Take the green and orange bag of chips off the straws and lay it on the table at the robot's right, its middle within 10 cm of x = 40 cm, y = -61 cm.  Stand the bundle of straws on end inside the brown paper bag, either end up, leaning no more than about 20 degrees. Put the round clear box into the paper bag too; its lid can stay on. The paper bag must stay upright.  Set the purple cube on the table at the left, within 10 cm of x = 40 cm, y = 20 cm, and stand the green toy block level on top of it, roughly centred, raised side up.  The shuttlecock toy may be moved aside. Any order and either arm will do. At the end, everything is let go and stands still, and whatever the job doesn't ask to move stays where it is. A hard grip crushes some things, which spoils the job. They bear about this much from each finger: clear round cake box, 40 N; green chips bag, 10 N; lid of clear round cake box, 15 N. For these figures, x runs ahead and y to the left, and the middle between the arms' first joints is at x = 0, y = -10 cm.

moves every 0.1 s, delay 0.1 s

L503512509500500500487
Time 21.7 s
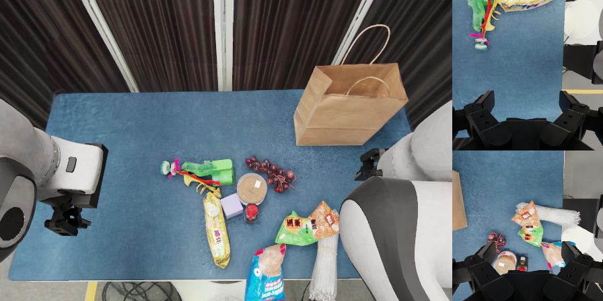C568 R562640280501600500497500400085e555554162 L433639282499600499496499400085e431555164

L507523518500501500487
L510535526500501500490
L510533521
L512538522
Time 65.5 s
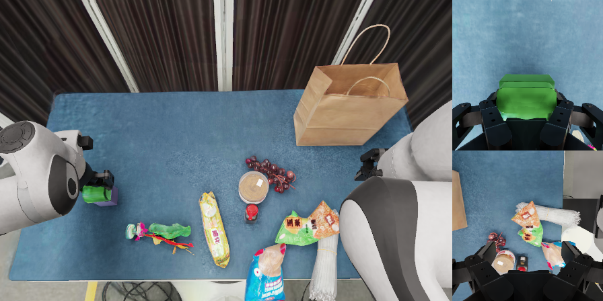C568 R562640280501600500497500400085e555554162 L407697304500600501599500511060e429552227

L507502492
L507502492
L507502492
L507502492
L507501492
L507501492
L507501492
L507501492
L507501492
L506498493
L505495495
L506496494
L506497493
L506499493
L506500493
L505501493
L505500493
L505500493
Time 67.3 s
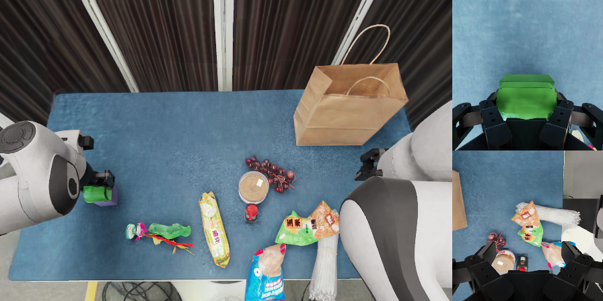C568 R562640280501600500497500400085e555554162 L408697305500600501600500510060e429552227

L505500493
L505500493
L505500493
L505500493
L504500493
L504500493
L504500493
L504500493
L503500493
L503500493
L503500493
L505494493
L507488494
L506489495
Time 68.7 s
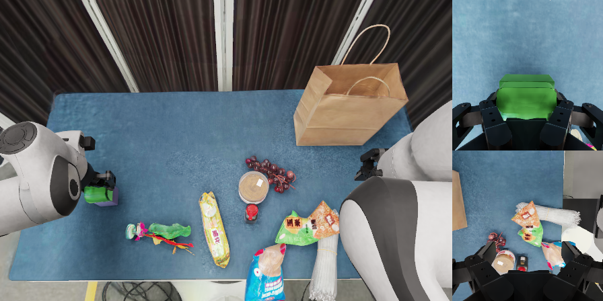C568 R562640280501600500497500400085e555554162 L409697304500600501600500509060e429551227

L503489497
L499489500
L497489501
L496489502
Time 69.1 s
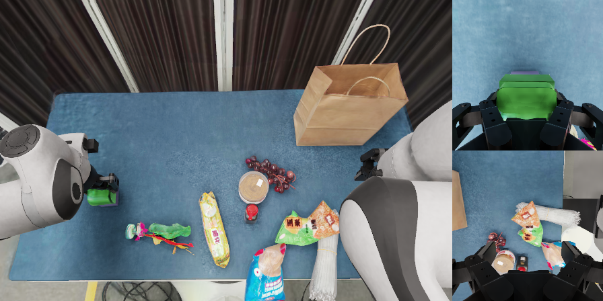C568 R562640280501600500497500400085e555554162 L411697302501600501600499508060e429551225

L496489502
L496490503
L496492503
L497495503
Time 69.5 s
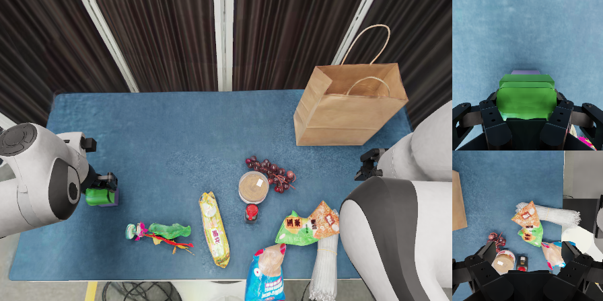C568 R562640280501600500497500400085e555554162 L411696302501600501600499510060e428550224

L498499502
L498501502
L498502501
L498502501
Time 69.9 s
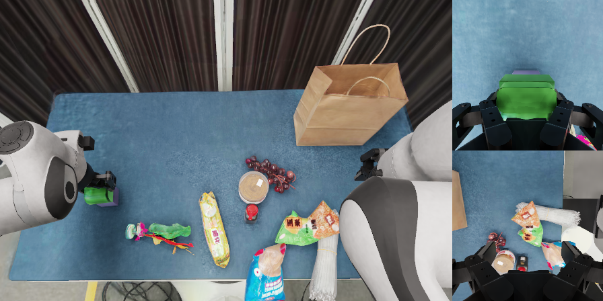C568 R562640280501600500497500400085e555554162 L410694303501600501599499510060e428550222

L498503501
L498503501
L498503501
L499503501
L499502501
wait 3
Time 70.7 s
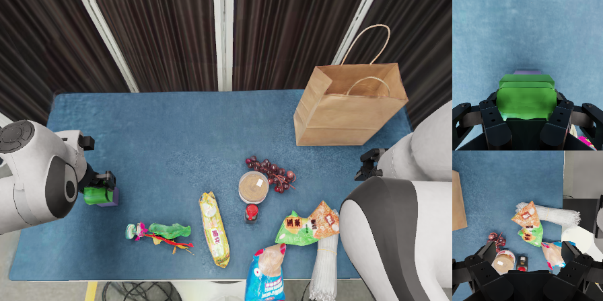C568 R562640280501600500497500400085e555554162 L410694303500600500599500510060e428550223

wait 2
L501502500
L501504500
L501506500
L501507500
L501508501
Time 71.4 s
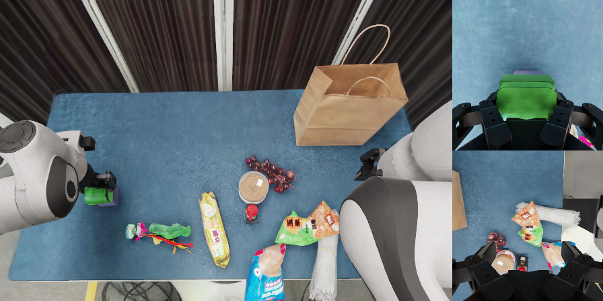C568 R562640280501600500497500400085e555554162 L410695302500600499600500510060e428550224

L501508502
L501506502
L501504503
L501503503
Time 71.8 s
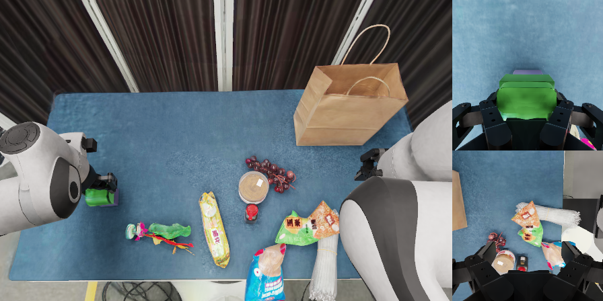C568 R562640280501600500497500400085e555554162 L410697302500600499600500510060e429551225

L501501503
L501501503
L501501502
hold
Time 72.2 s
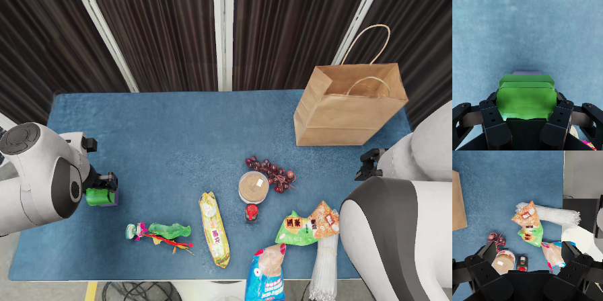C568 R562640280501600500497500400085e555554162 L410697303500600500599500511060e429551226

hold
hold
hold
hold
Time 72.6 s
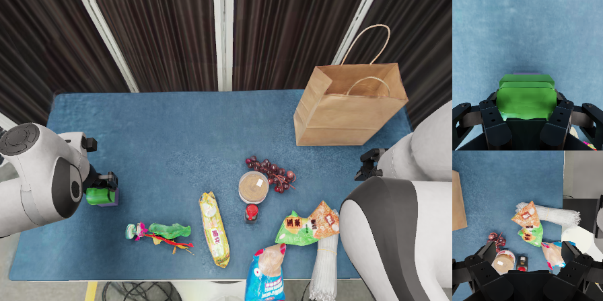C568 R562640280501600500497500400085e555554162 L410697303500600501599500510060e429551226

hold
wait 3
L500501499500500500520
L500501499500500500520
L500501499500500500520
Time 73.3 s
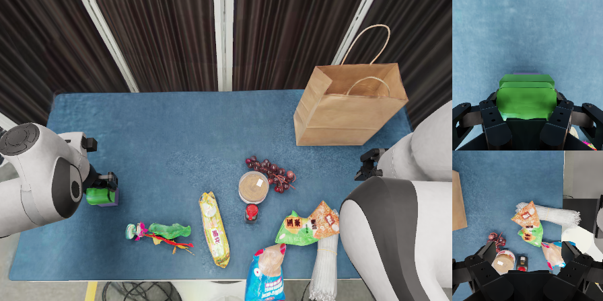C568 R562640280501600500497500400085e555554162 L410697303500600500600500510063e429551226

L500500499500500500514
L500499499500500500505
hold
hold
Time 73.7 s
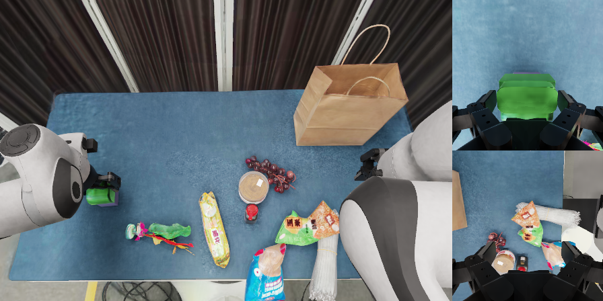C568 R562640280501600500497500400085e555554162 L410698303500600500600500510080e429551226

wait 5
L500477500
L500456500
L496436497500500500504
L491423494
L483419490
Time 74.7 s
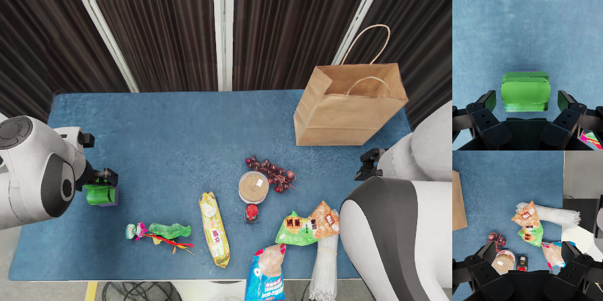C568 R562640280501600500497500400085e555554162 L410689303500600501600500507083e427549217

L477421485499497500500
L473426482499496501500
L471431481498496501500
L479452485498497501500
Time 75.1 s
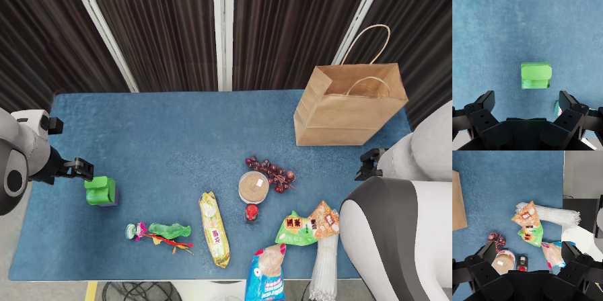C568 R562640280501600500497500400085e555554162 L404666301501600502600499507085e423547198

L487472490498498501500
L494490493497498501500
L497499495496499502500
L496502496496499502500
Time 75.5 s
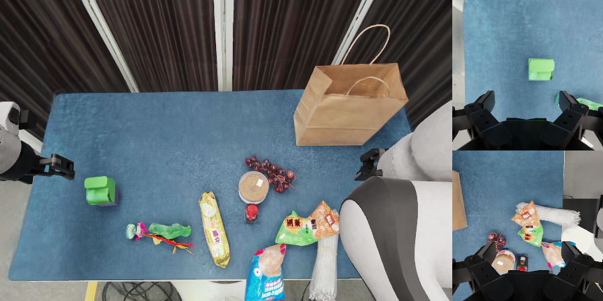C568 R562640280501600500497500400085e555554162 L401656299502600503600498509085e422548188

L496502497497499502500
L497501499497498502500
L498500500
L498500501
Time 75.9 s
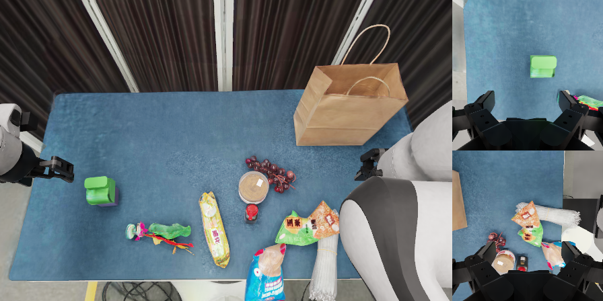C568 R562640280501600500497500400085e555554162 L400657297500600501600500509085e422548189

L499499503
L500499503
L501499502
hold
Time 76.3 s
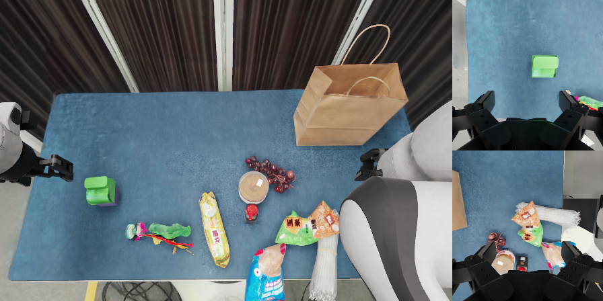C568 R562640280501600500497500400085e555554162 L400657298500600500599500510085e422548189

hold
hold
hold
R489507506498502494500
R478513513496505488500
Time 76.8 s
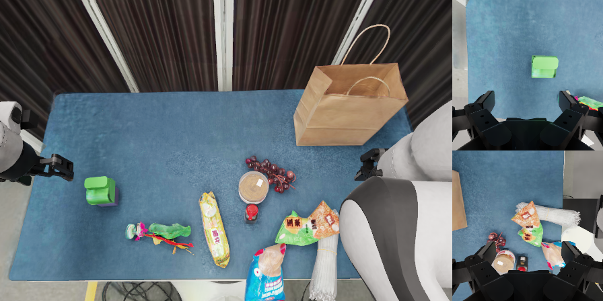C568 R562640280501600500497500400085e555554162 L400657298500600500599500510085e422548190

R476514514496505488500
R471518521495506485500
R470519527495507483500
R474516527496507485500
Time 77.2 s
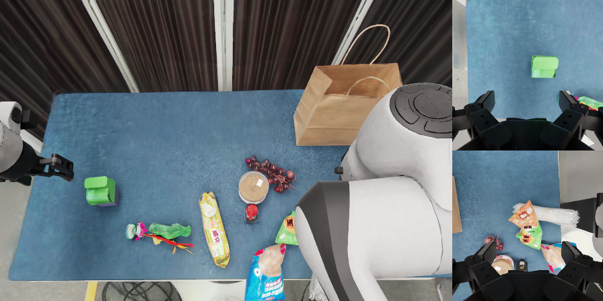C568 R554644281513599495493496400085e552552167 L400657298500600500599500510085e422548190

R470518530496507485500
R469520531495508484500
R473517528496507486500
R470518528494508485500
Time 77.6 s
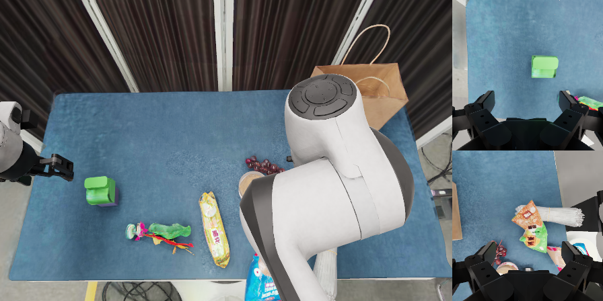C568 R546649286528596491486495401085e550549180 L400657298500600500599500510085e422548190

R469519529494509483500
R473516526494508485500
R468519529494508485500
R466521530494509484500
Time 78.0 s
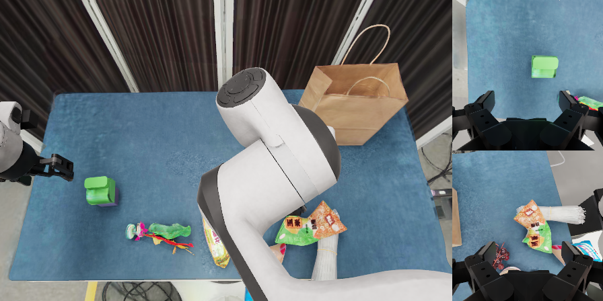C568 R538653291542589485479493403085e548547198 L400657298500600500599500510085e422548190

R470518527494508486500
R465521529494508486500
R462523529494509484500
R465520527495508486500
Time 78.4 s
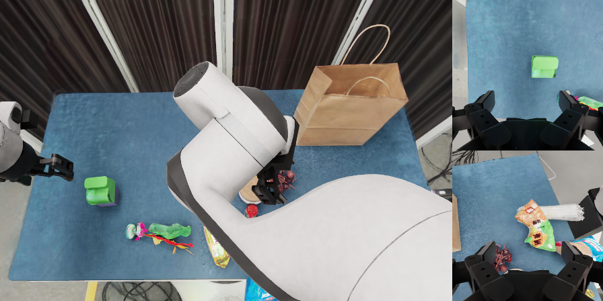C568 R530657296554581477471492405085e546550217 L400657298500600500599500510085e422548190

R461523528494508485500
R460525529494509484500
R464522526495508485500
R462525528495508484500
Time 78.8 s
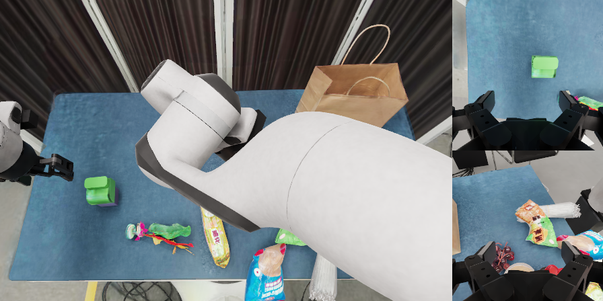C568 R521662301564570470464493407085e542559237 L400657298500600500599500510085e422548190

R461526529495509483500
R465523527496508485500
R463527527495509484500
R462529527495509483500
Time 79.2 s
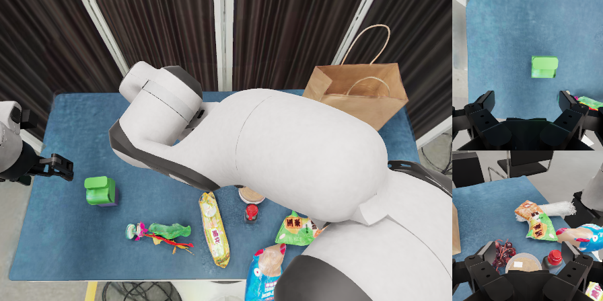C568 R512667306572558462457494410085e533574252 L400656298500600500599500510085e422548190

R465527525496508485500
R470537522497508486500
R475544518498507488500
R480547515498507489500
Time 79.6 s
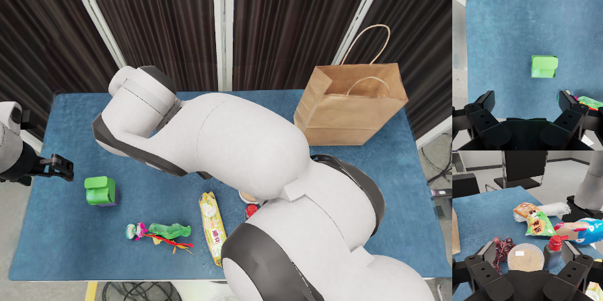C568 R505673311577545456452496412085e522593261 L400657298500600500599500510085e422548190

R485539512499506492500
R490535508500505495500
R494529505501503497500
R497524504501502498500
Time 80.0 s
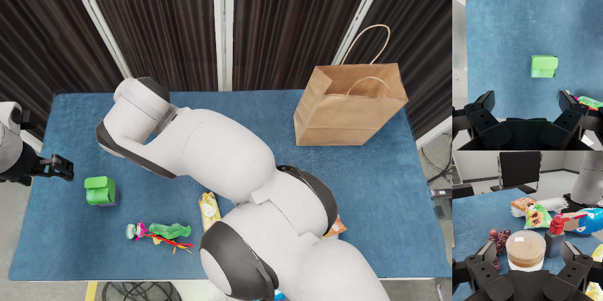C568 R502684312578538451448498415085e515610264 L400657298500600500599500510085e422548189

R498520503
R498518502
R498517502
R497517502
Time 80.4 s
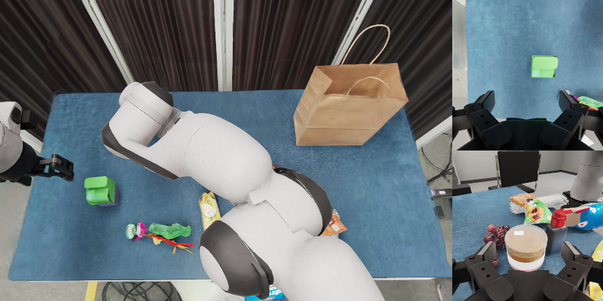C568 R503689312578537450447497415085e514615265 L400657298500600500599500510085e422548189

R497517502
R497518503
R497518503503500500500
R497516504503500500500
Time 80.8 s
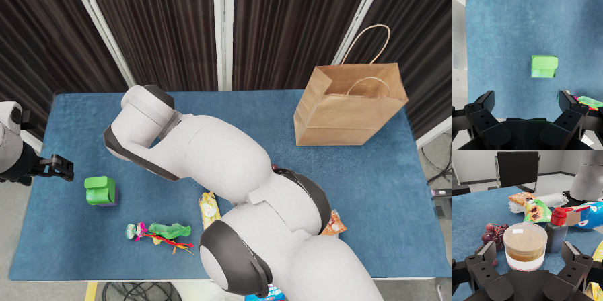C568 R503691312578536449447498415085e514616265 L400657298500600500599500510085e422548189

R497514504503500500500
R496512504503500500500
R496511504503500501500
R495511504503500501500
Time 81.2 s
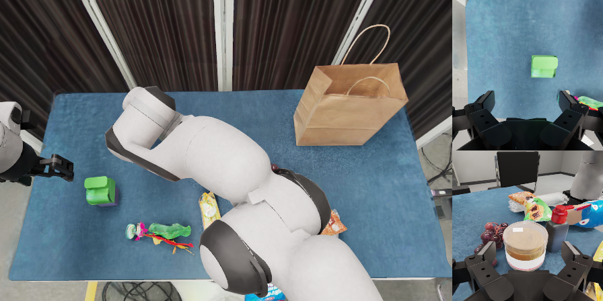C568 R504692312579535449446498416085e514617265 L400657298500600500599500510085e422548189

R496511504503500501500
R496509503
R497507502
R498504501
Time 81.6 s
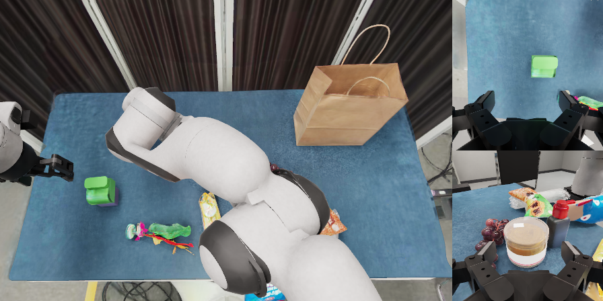C568 R503694312578537450447499415085e514617265 L400657298500600500599500510085e422548189

R499501501
hold
hold
hold
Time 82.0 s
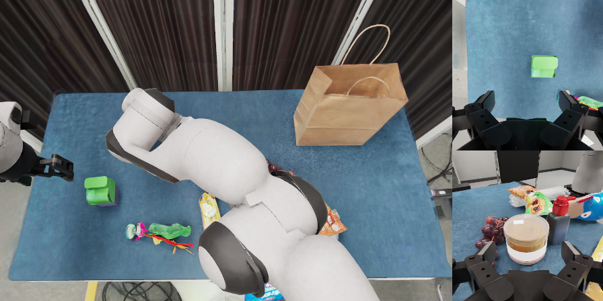C568 R502695313578538450447500415085e513619265 L400657298500600500599500510085e422548189

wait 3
R506508496
R512517493499498500500
R517523490
R520524488499497499500
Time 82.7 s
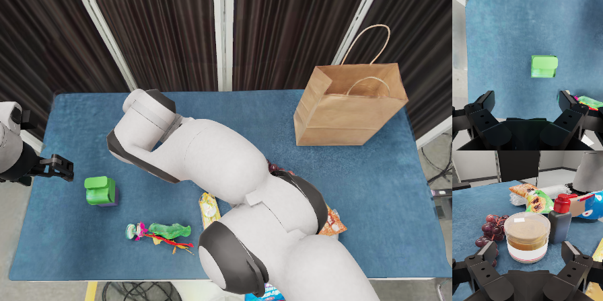C568 R503697313579538451447500415085e514619265 L400657298500600500599500510085e422548189

R520518489
R518511490
R516504492
R514500493
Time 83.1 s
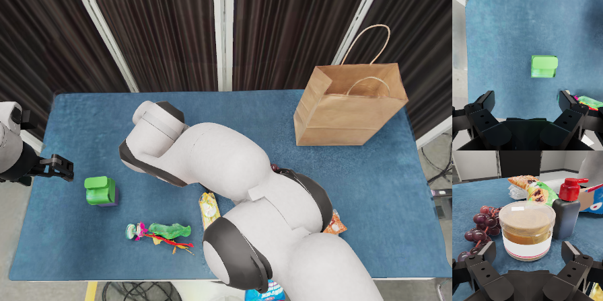C568 R507705310579537451448499415085e515619266 L400657298500600500599500510085e422548189

R512496495
R511495495
R511496494
R512498493
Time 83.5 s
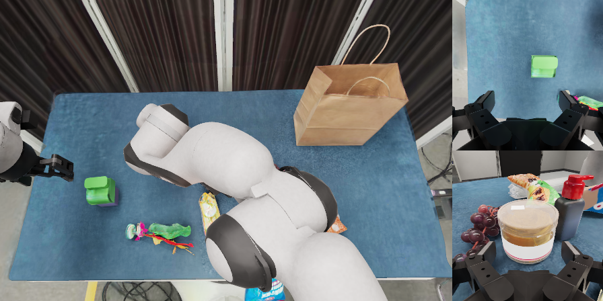C568 R509706309579536451448499415085e517617267 L400657298500600500599500510085e422548189

R513499492
R511498493
R509496495
R507494496
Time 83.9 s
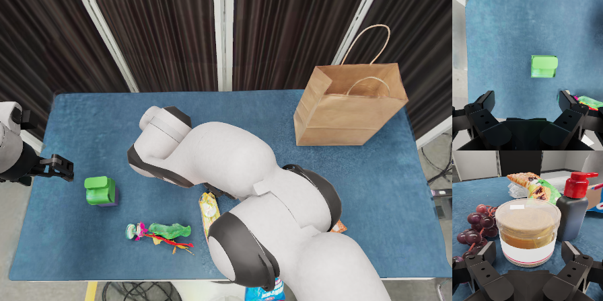C568 R511708308580536451448499414085e518615267 L400657298500600500599500510085e422548189

R506494497
R506494497
R506494497
R505495497
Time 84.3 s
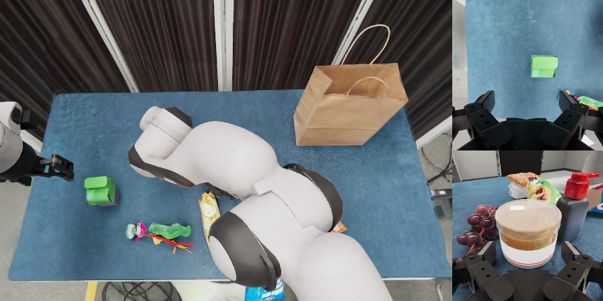C568 R511708308580537452448499414085e518614267 L400657298500600500599500510085e422548189

R505497496
R503499496
R501501497
R500502498
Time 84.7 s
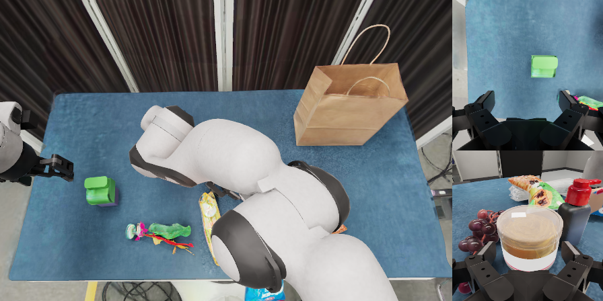C568 R513706307580537452449500414085e519611267 L400657298500600500599500510085e422548189

R499502500
R498501501
R498501501
R498501501
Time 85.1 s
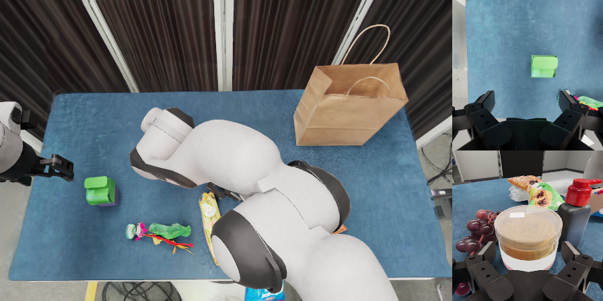C568 R513706307580537453449500414085e519611267 L400657298500600500599500510085e422548189

R499501501
hold
hold
hold
hold
R498501501
R498501501
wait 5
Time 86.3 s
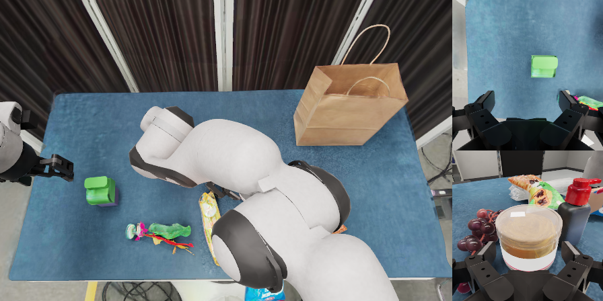C568 R513706307580537453449500414085e519611267 L400657298500600500599500510085e422548189

hold
hold
hold
R500498499
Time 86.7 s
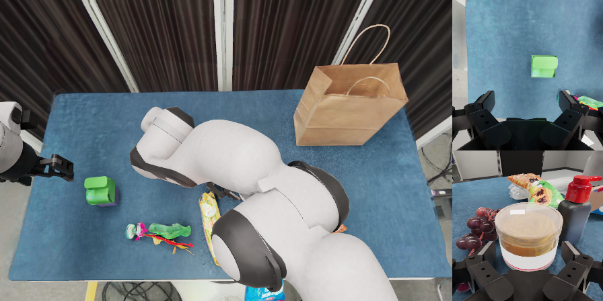C568 R513707307580537453449500414085e519612267 L400657298500600500599500510085e422548189

R500498499
R500498499500500500460
R500498499500500500460
R501498500500500500460
R501499500500500500460
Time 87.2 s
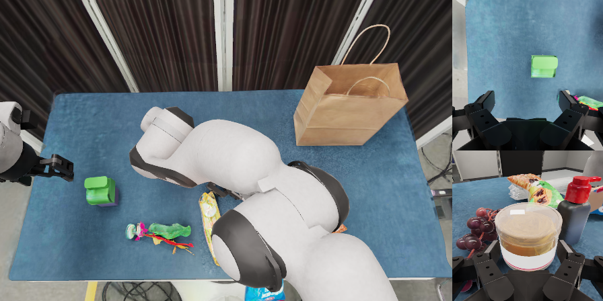C568 R513707307580537452449499414072e519612267 L400657298500600500599500510085e422548189

R501499499500500500460
R501499499500500500460
R501499499500500500460
hold
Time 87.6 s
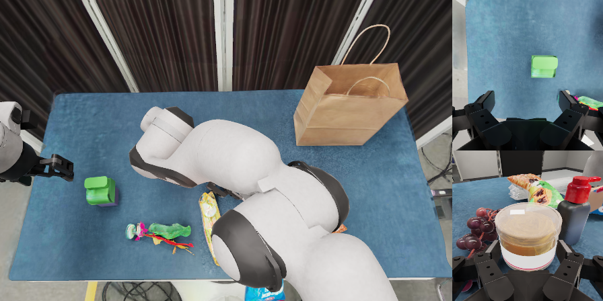C568 R513707307580537453449499414071e519612267 L400657298500600500599500510085e422548189

hold
hold
hold
hold
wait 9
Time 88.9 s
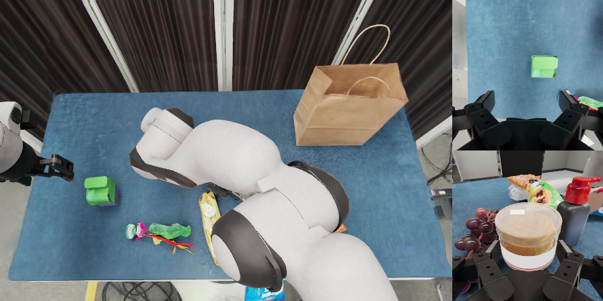C568 R513707307580537453449499414071e519611267 L400656298500600500599500510085e422548189

hold
hold
hold
hold
